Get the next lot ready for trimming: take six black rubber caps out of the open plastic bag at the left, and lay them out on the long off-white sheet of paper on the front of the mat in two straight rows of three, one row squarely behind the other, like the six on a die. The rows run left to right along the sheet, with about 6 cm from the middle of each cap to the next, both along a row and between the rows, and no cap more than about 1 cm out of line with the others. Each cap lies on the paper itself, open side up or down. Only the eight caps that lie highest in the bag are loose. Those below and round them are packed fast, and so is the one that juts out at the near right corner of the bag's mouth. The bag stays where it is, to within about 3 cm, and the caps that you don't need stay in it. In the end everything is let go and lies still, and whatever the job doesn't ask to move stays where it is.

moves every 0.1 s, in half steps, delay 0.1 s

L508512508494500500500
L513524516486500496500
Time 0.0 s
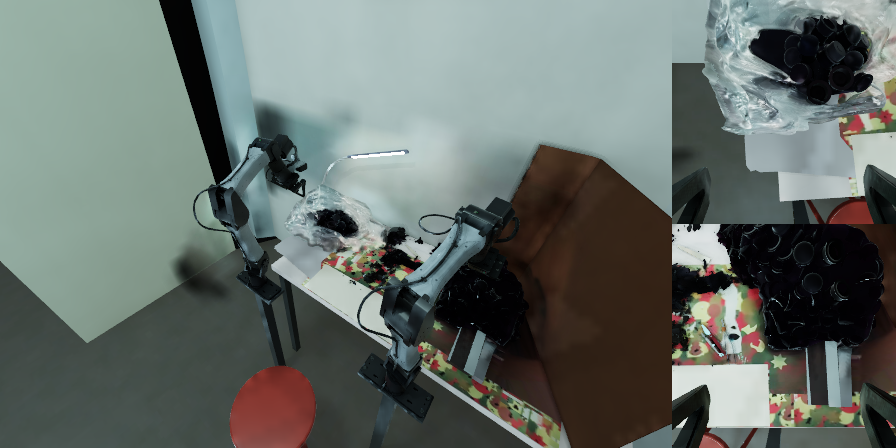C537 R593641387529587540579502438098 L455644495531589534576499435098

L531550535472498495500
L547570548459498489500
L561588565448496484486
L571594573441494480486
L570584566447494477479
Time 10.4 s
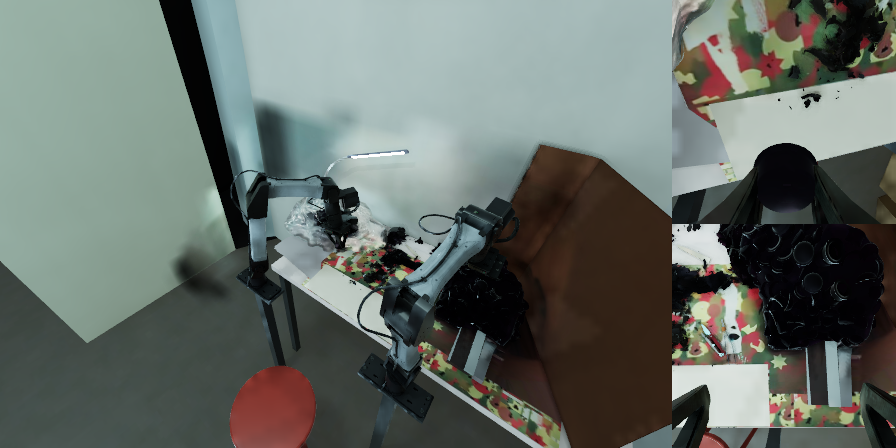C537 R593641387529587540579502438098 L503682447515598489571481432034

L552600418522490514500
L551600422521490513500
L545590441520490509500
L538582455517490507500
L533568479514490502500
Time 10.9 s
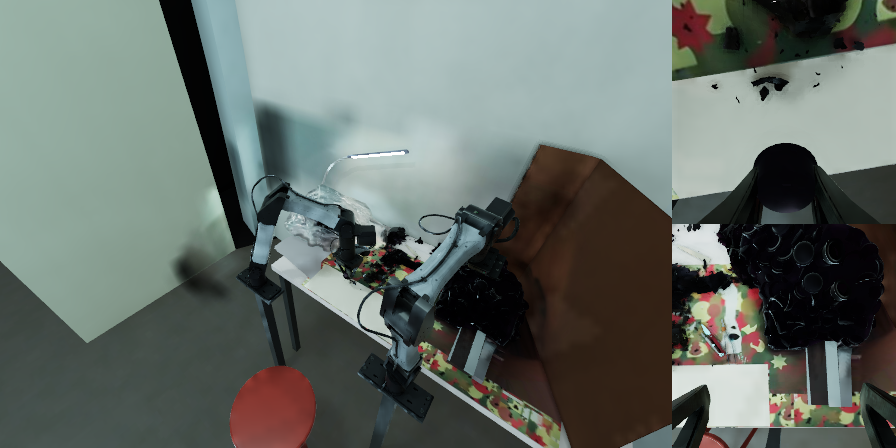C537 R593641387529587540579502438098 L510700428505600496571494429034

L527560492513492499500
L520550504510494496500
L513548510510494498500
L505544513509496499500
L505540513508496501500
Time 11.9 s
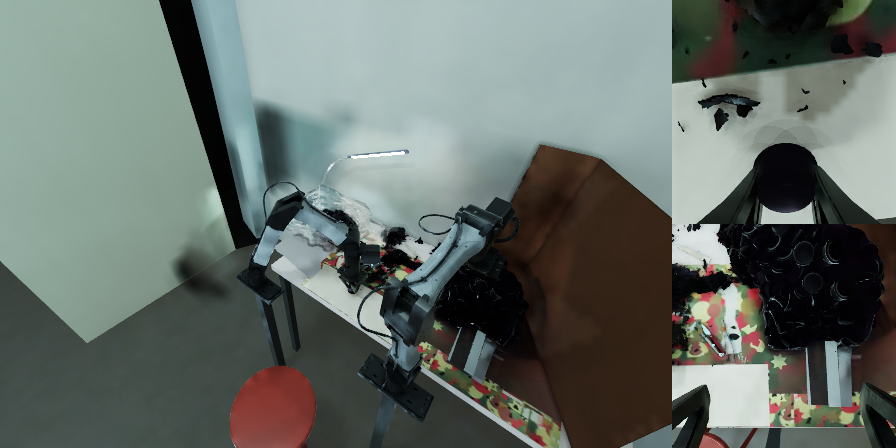C537 R593641387529587540579502438098 L514714425506600499573495431034

L497518512507498503500
L497516512507498503500
L497514512507498503500
L497514512507498503500
L497514512507498503500
L497514512507498503500
L497512512507498503500
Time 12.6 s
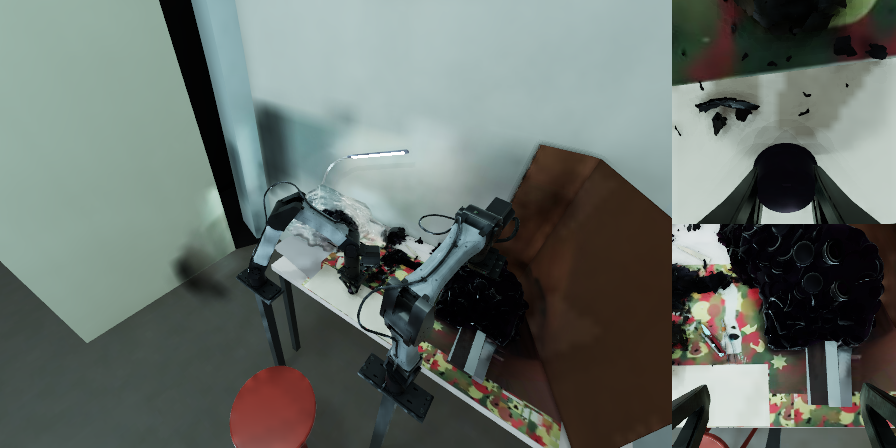C537 R593641387529587540579502438098 L514715425505600500573496432034

L497508507506498502500
L498502506
hold
hold
hold
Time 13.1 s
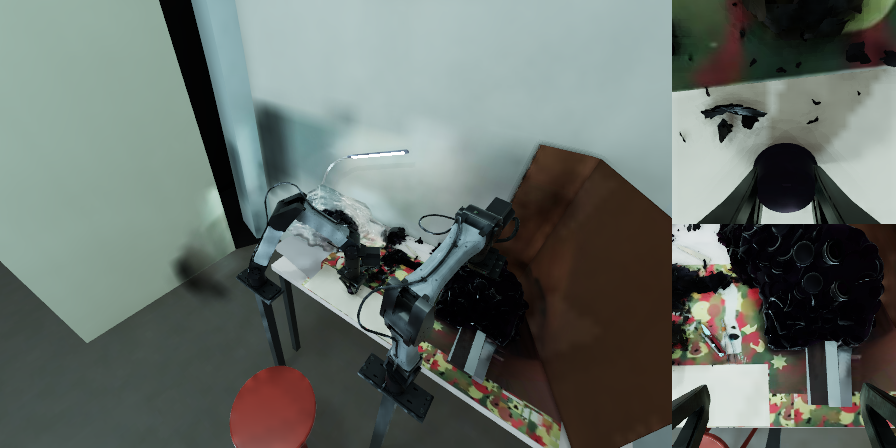C537 R593641387529587540579502438098 L514716426505600502573498432034

L500500500500500500518
L501500498500500500518
L501500498500500500512
hold
hold
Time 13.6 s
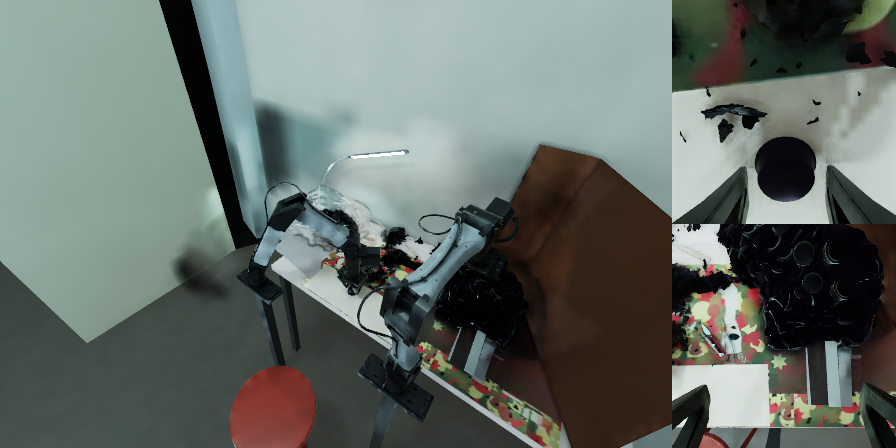C537 R593641387529587540579502438098 L514716426504600502574498432051

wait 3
L500484500
L500470500
L498436499501502498500
L500402500502504496500
L493370527503508493500
L480350557504512491500
L462356595506514492500
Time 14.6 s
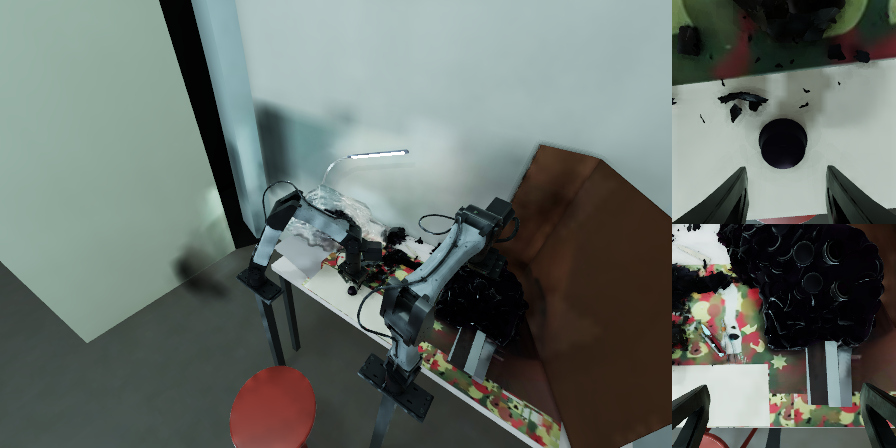C537 R593641387529587540579502438098 L514704427506600503572498430051

L449372626509514495500
L442390636510518498495
L441398634510522498495
L444406633509526495493
L445412635507526494493
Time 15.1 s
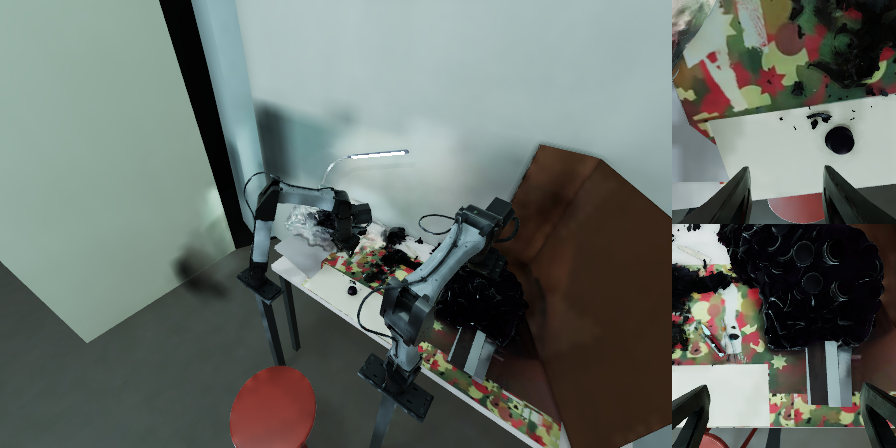C537 R593641387529587540579502438098 L506685454509599507570499429045

L443430639508528492493
L444446637508530492493
L447464625506530492493
L455472618505530489493
L468476602505528487493
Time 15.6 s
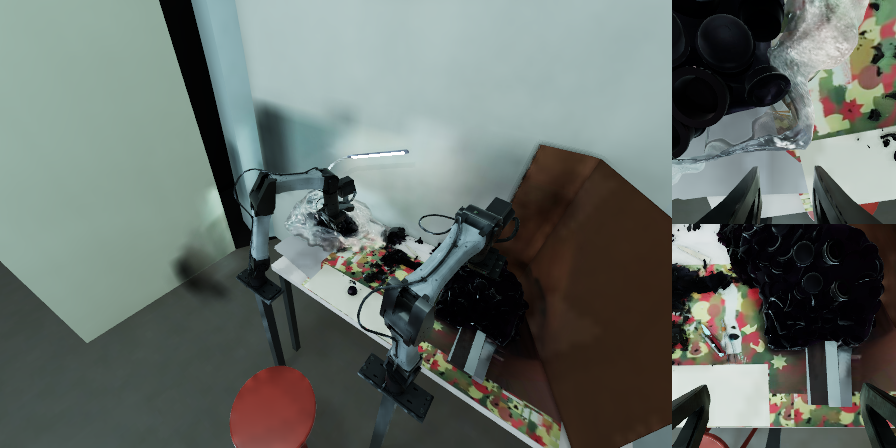C537 R593641387529587540579502438098 L495680481509599510566501425034

L480482587505526487493
L493490567505524489495
L502496557505520489500
L507498544503518488500
L510496537504514486500
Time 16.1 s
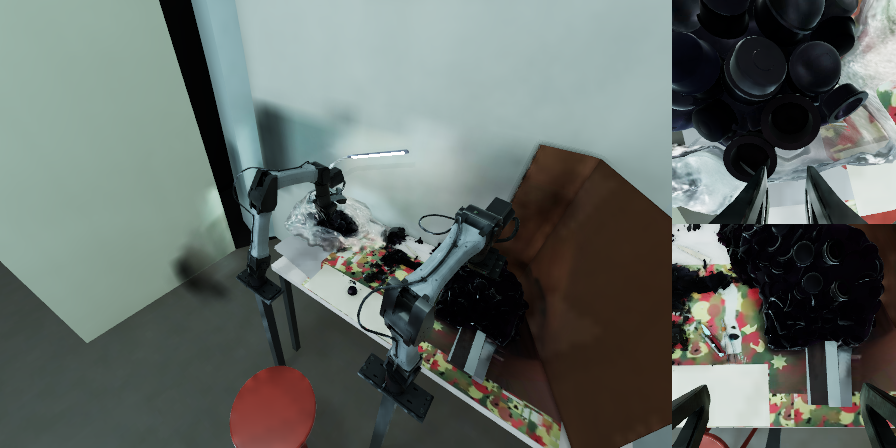C537 R593641387529587540579502438098 L487681497511599510559501419026

L515496526504512486500
L518496519505510489500
L516498513502508490500
L513502510501506492500
L510500507501504492500
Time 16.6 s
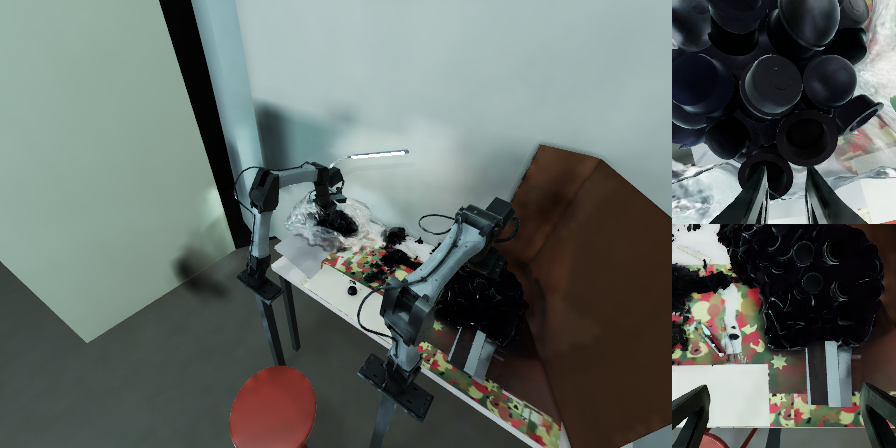C537 R593641387529587540579502438098 L488682500513599510556501417026

L508498506501504492500
L507498503499504493500
L506496502499504493500
L506494502499504493500
L506494502499504493500
L506496502499504493500
L506494502500504494500
L506494502500504494500
L506494502500504494500
L506494502500504494500
L506494502500504494500
L506496502500504494500
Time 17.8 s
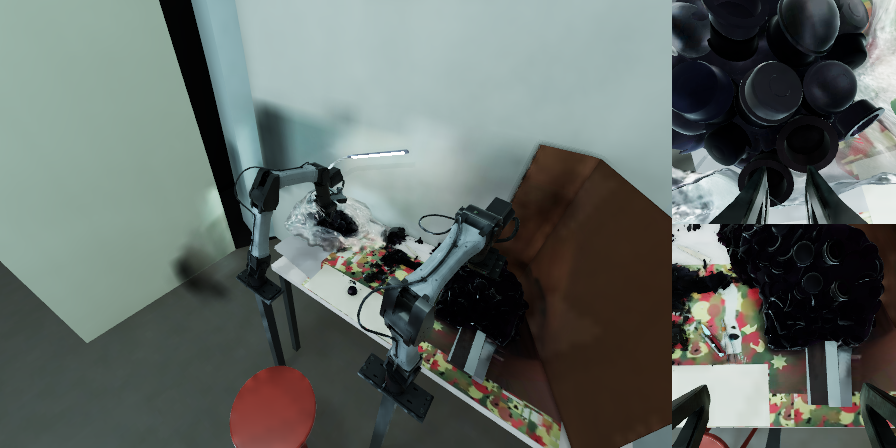C537 R593641387529587540579502438098 L489682500514598511556501417026

L504496502500502496500
L501496503
L499494502
L499494502
L499494502
L500494500
L500494500
L500494500
L499494502
L499494502
L499494502
L500494500
